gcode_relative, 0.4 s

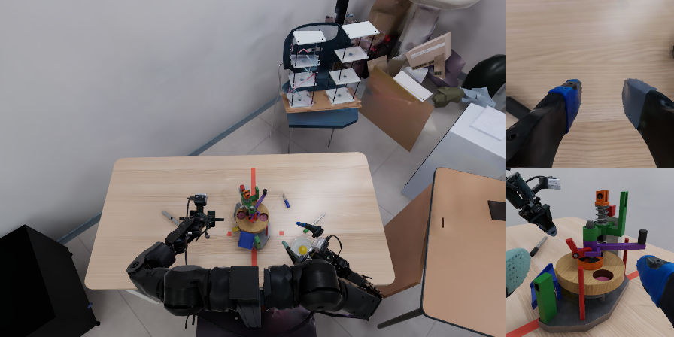R 227 -140 181, 60 78 16, 79 -61 -1, 83. L 340 179 97, 53 -7 -84, -6 -100 4, 29. Camera -131 -18 1224, 52 1 -86, -2 -100 -2

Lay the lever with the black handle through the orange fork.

T1 G91 G1 X0.0 Y0.0 Z0.0 A0.0 B0.0 C0.0 S84.0
T2 G91 G1 X-6.1 Y29.3 Z-9.7 A-0.1 B1.5 C16.2 S29.4
